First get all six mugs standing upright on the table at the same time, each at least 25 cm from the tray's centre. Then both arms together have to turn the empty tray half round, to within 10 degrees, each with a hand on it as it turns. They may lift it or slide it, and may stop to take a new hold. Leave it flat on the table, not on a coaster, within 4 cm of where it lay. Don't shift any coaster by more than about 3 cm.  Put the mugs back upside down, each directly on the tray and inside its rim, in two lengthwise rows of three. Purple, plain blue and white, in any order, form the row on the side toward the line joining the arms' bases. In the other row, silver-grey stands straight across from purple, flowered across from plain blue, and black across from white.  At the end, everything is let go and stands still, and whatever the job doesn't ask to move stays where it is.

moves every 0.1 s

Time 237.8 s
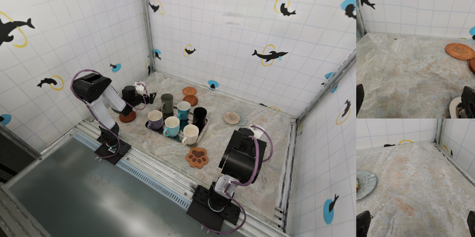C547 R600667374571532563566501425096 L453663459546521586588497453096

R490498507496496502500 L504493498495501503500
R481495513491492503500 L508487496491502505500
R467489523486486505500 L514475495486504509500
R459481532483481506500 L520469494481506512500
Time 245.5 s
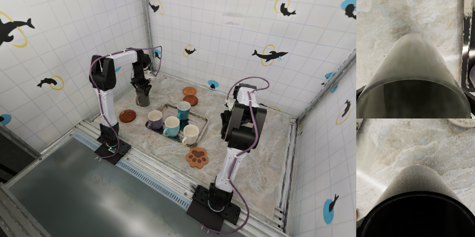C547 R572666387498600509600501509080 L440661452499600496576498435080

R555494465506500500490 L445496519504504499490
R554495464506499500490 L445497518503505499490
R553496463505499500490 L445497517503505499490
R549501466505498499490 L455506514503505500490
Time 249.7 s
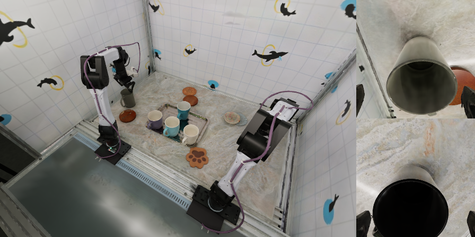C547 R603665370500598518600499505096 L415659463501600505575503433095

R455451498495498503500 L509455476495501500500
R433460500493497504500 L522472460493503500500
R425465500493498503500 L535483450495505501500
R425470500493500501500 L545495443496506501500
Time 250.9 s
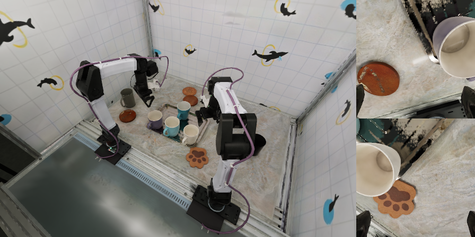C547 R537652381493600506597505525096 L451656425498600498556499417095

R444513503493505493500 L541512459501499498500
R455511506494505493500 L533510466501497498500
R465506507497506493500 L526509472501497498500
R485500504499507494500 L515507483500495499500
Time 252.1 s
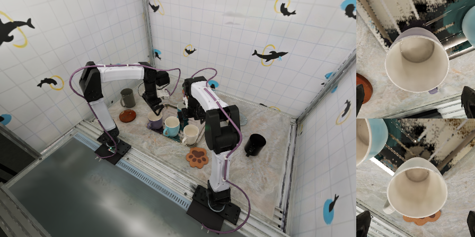C547 R517657383500600500598500521096 L465660412500600500556500417095

R501501498 L501500498
hold
hold
hold
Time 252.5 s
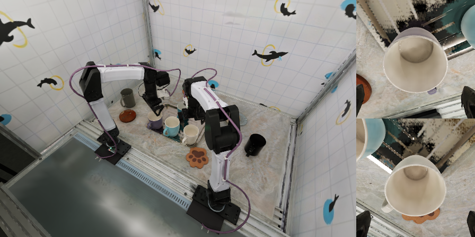C547 R517657382501600499598500521096 L465660412500600500556500417095

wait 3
R498511500 L501510500
R497522500 L502521501
R498534500 L502532501
R498541501 L504537502
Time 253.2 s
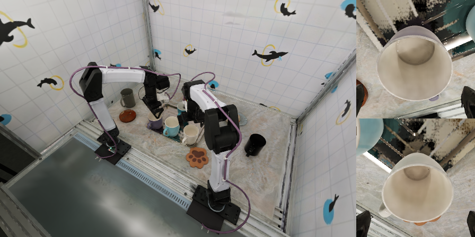C547 R517663380501600496598499522096 L464666411499600499556500417095

R498540505 L506537503
R497538508504501502500 L507536504
R497527509504501502500 L507525505
R497517508504501502500 L507514505
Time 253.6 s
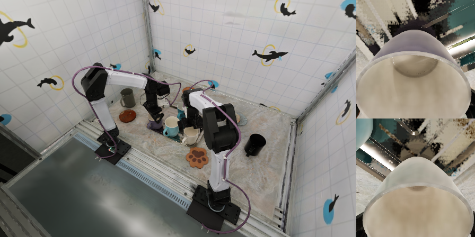C547 R517672380502600496598499522096 L464675411499600499555500417095

R498509507504501502500 L506506504
R498507504503501501500 L503505502
R499507502 L501505501
R499506501 L501505501
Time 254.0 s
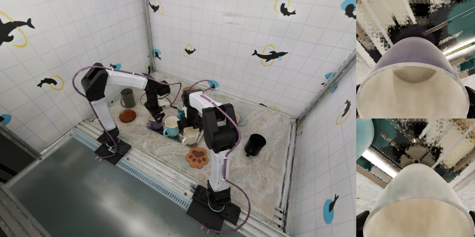C547 R517673382501600498598499521096 L465676412501600500555500417095

R500505500 L500505500
R500502501 L500504500
hold
R499498501
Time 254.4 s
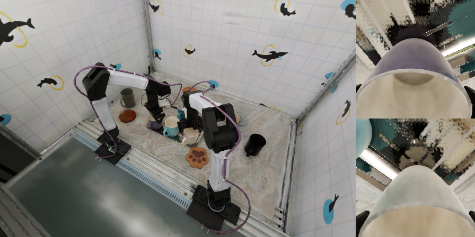C547 R517674382501600499598499521096 L466677412500600500555500417095

hold
hold
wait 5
R500499500500499500469 L499500500500500500474
R500499499500499500469 L499500500500500500474
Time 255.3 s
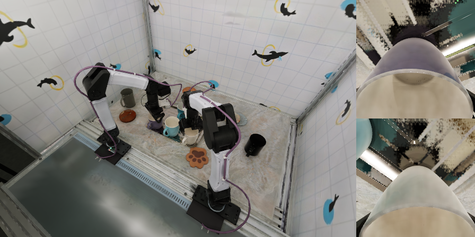C547 R517674382501600499598500521081 L465677412500600500555500417085

R500499499500499500485 L499500500500500500485
R500499500500499500486 L499499500500500500485
R500499500500499500486 L499499500500500500485
R500499500500499500486 L499500500
R500489500 L499485500
R500479500 L500470500
R503466498 L498461513
R504455498 L496454527501499499490
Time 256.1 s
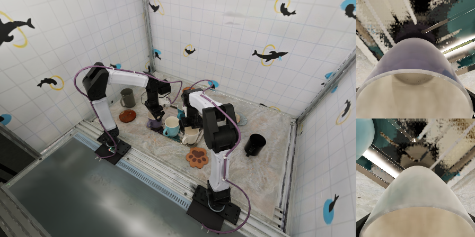C547 R517672382501600498598499521080 L465674412499600499555500417085

R518462489501496501490 L493465548502498498490
R533470479500493500490 L487480562
R545481469499490500490 L485492569501500501490
R552491464498489499490 L487494571502502501490
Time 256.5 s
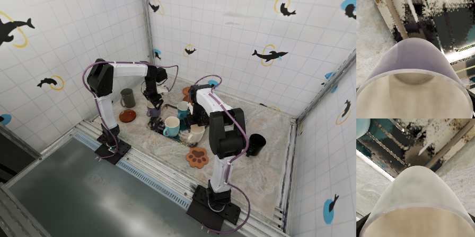C547 R525663378500600501597500525080 L462669433500600499561499421085

R550497464498487499490 L489491572504503499490
R548498467499485500490 L490489574505503499490
R547497470500484500490 L486489574505503500490
R547497471501484500490 L483490573504503500490
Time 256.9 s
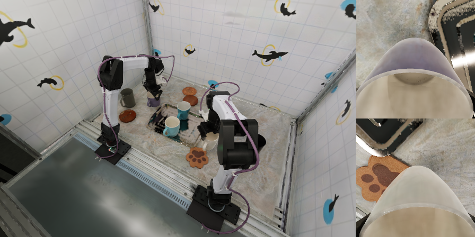C547 R539664368500600498594500533080 L459669453502600502562500422085

R546498472501483500490 L474490569504503501490
R546498472501483500490 L466489565503502502490
R542503475501483500490 L455489557502503502490
R538508477501484499490 L447488552502503502490
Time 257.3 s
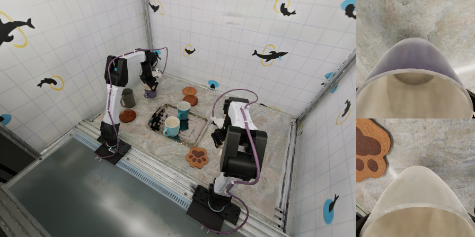C547 R556665357499600497590502544080 L449670478503600505564502423085

R525515485502486499490 L444493542500504502490
R516519495503489499490 L445497537499504502490
R509517502504492499490 L463507524497505502490
R507514506504495498490 L480515513496505502490
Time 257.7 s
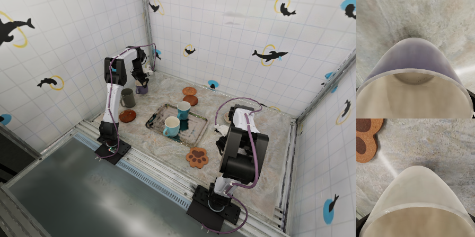C547 R560671353499600496586503552080 L432674490502600503564502424085

R506510507504497498490 L492513503496505502490
R506508506503499498490 L499508501497504502490
R505506505 L499500502499503501490
R505505504 L499502503
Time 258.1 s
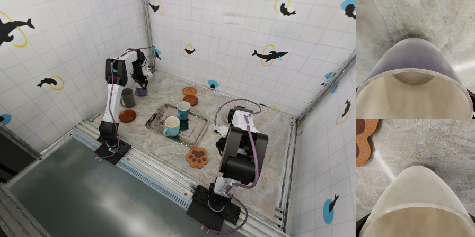C547 R560673354500600498585501553080 L432677490501600500563499422085

R505504503 L499502502
R505503502 L499502502
R504503501 L499502502
R504503501 L499502502
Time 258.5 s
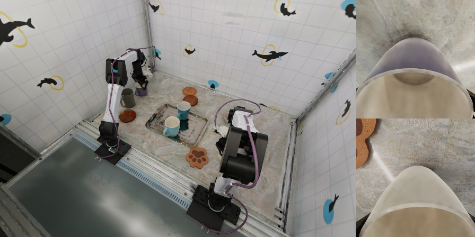C547 R560673355500600499585500553080 L432677490501600500563499422085

R503502500 L499502502
R503501500 L499502502
R502501500 L499502502
R501501500 L499502502
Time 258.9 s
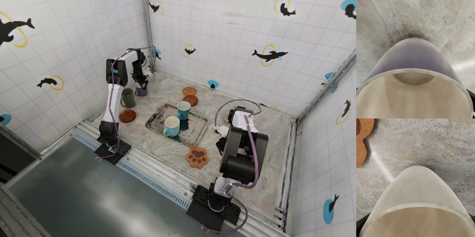C547 R561674355500600500585500553080 L432677491501600499561499421085

R501501500 L499502501
hold
hold
hold
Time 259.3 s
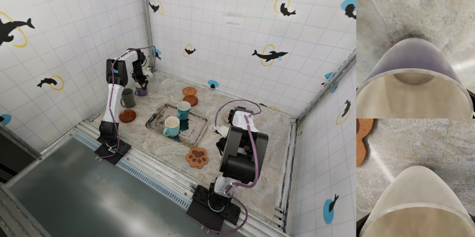C547 R561674355500600499585500553080 L432677491501600499561499421085

hold
R500500500500500501517 L500501500500500500514
R500500500500500500517 L500502500500500500512
R500500500500500500513 L500501500500500500510
